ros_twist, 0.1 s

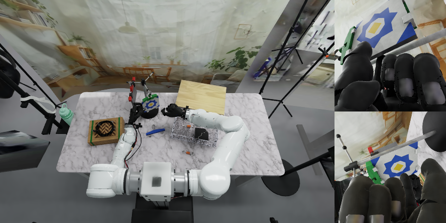R 533 -28 216, 44 50 -75, -3 -83 -56, 30, tips 0 -124 193, 17 -153 190, 11 -119 113, 15 -111 103, 21 -115 96. L 554 143 215, 41 -86 31, 90 43 0, 22, tips -25 141 198, -19 160 199, -11 118 119, -7 115 105, 2 117 92. Camera -141 -50 1289, 52 2 -85, 2 -100 -1

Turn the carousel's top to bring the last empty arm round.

right_twist: {linear: {x: 0.012, y: -0.046, z: -0.006}, angular: {x: 0.20, y: 0.38, z: -0.53}}
right_gripper: {position: 0.033}
right_thumb: {thumb_x: 0.000, thumb_y: 0.000, thumb_z: 0.000}
right_index: {index_x: 0.000, index_y: 0.000, index_z: 0.000}
right_middle: {middle_x: 0.000, middle_y: 0.000, middle_z: 0.000}
right_ring: {ring_x: 0.000, ring_y: 0.000, ring_z: 0.000}
right_little: {little_x: 0.000, little_y: 0.000, little_z: 0.000}
left_twist: {linear: {x: -0.061, y: 0.079, z: -0.019}, angular: {x: 0.05, y: -0.02, z: 0.00}}
left_gripper: {position: 0.024}
left_thumb: {thumb_x: 0.000, thumb_y: 0.000, thumb_z: 0.000}
left_index: {index_x: 0.000, index_y: 0.000, index_z: 0.000}
left_middle: {middle_x: 0.000, middle_y: 0.000, middle_z: 0.000}
left_ring: {ring_x: 0.000, ring_y: 0.000, ring_z: 0.000}
left_little: {little_x: 0.000, little_y: 0.000, little_z: 0.000}
